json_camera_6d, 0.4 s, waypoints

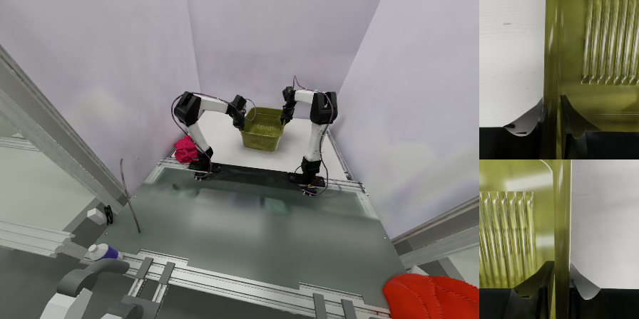R 318 -262 1075, 8 29 95, 94 30 -17, 8. L 16 -223 1048, 31 8 95, 94 10 -32, 9. Camera 687, 1 -73 -69
{"right": {"position": [0.318, -0.262, 1.075], "rotation": [0.339, -0.906, 0.252, 0.938, 0.304, -0.168], "gripper": 0.008}, "left": {"position": [0.016, -0.223, 1.048], "rotation": [0.119, -0.992, 0.048, 0.943, 0.098, -0.319], "gripper": 0.009}}

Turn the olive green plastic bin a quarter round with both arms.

{"right": {"position": [0.264, -0.286, 1.102], "rotation": [0.147, -0.942, 0.302, 0.985, 0.167, 0.044], "gripper": 0.000}, "left": {"position": [-0.013, -0.199, 1.026], "rotation": [-0.043, -0.998, 0.053, 0.987, -0.050, -0.155], "gripper": 0.000}}
